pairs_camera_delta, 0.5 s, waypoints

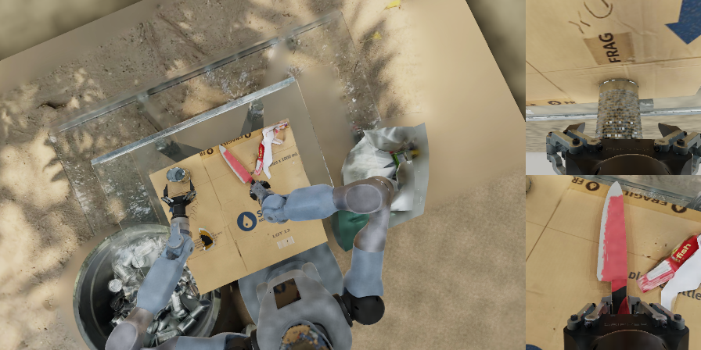R -39 38 1345, -28 -27 92, 75 -66 3, 23. L -365 29 1308, -17 -82 54, -98 20 -1, 103. Camera 1380, 0 -5 -100

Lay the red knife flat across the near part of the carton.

R: position x=+0 y=+1 z=-7 rotation rx=+0.0 ry=-0.1 rz=+0.0 grip=-23 | L: position x=+3 y=+6 z=-13 grip=+1
